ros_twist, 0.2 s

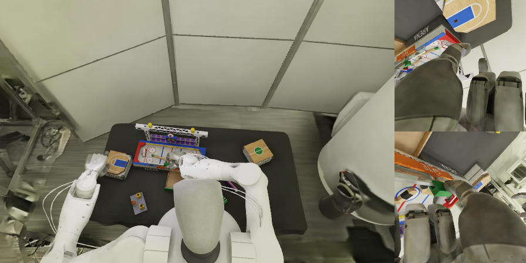R 455 197 112, -11 51 -85, -99 4 15, 10, tips -45 -81 193, -42 -97 193, -28 -73 99, -8 -77 94, 10 -84 84. L 407 493 217, 49 13 -86, 84 21 50, 25, tips -49 76 194, -47 108 191, -28 77 99, -7 79 94, 11 85 83. Camera -85 15 1320, 54 2 -84, 7 -100 2

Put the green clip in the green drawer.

right_twist: {linear: {x: -0.001, y: 0.001, z: 0.019}, angular: {x: 0.00, y: 0.00, z: 0.00}}
right_gripper: {position: 0.000}
right_thumb: {thumb_x: 0.000, thumb_y: 0.000, thumb_z: 0.000}
right_index: {index_x: 0.000, index_y: 0.000, index_z: 0.000}
right_middle: {middle_x: 0.000, middle_y: 0.000, middle_z: 0.000}
right_ring: {ring_x: 0.000, ring_y: 0.000, ring_z: 0.000}
right_little: {little_x: 0.000, little_y: 0.000, little_z: 0.000}
left_twist: {linear: {x: 0.000, y: 0.000, z: 0.000}, angular: {x: 0.00, y: 0.00, z: 0.00}}
left_gripper: {position: 0.027}
left_thumb: {thumb_x: 0.000, thumb_y: 0.000, thumb_z: 0.000}
left_index: {index_x: 0.000, index_y: 0.000, index_z: 0.000}
left_middle: {middle_x: 0.000, middle_y: 0.000, middle_z: 0.000}
left_ring: {ring_x: 0.000, ring_y: 0.000, ring_z: 0.000}
left_little: {little_x: 0.000, little_y: 0.000, little_z: 0.000}
